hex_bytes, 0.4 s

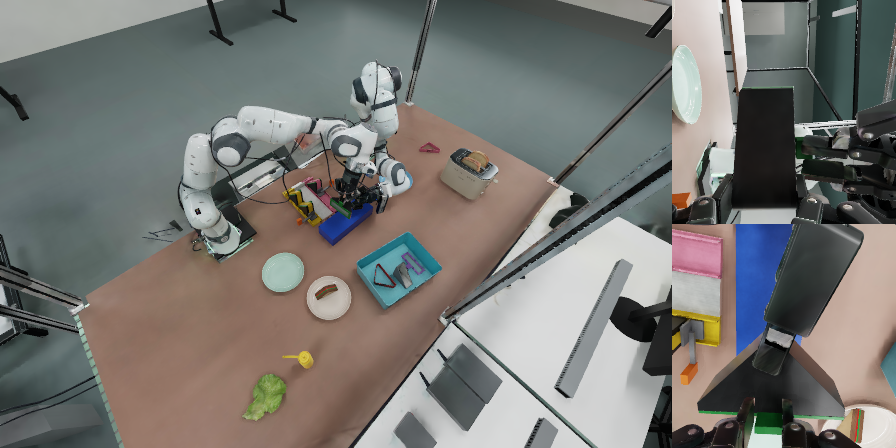R 35 945 752, -26 93 -25, 74 3 -67, 21. L 58 994 780, -88 -11 -46, 8 -99 8, 44. Camera 1204, 0 83 55, 100 0 0

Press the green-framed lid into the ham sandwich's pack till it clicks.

8067F780480D80180069081580A8037FD800813F38
